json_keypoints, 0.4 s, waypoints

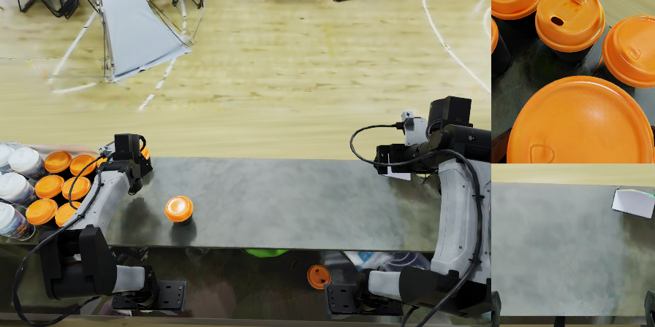R 270 -353 304, 46 0 -89, 1 -100 1, 98. L 331 414 144, 45 47 -76, 71 -71 -2, 88. Camera -134 10 890, 56 3 -83, 2 -100 -2
{"right": {"points": [215.0, -352.3, 410.1, 269.5, -293.4, 303.1, 270.8, -411.6, 304.0]}, "left": {"points": [277.3, 357.6, 235.2, 369.6, 376.1, 143.2, 293.1, 452.6, 145.5]}}

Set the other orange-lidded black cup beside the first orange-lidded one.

{"right": {"points": [215.0, -352.3, 410.2, 269.6, -293.4, 303.2, 270.9, -411.6, 304.1]}, "left": {"points": [269.9, 203.4, 274.8, 366.8, 214.5, 186.6, 298.5, 297.5, 187.5]}}
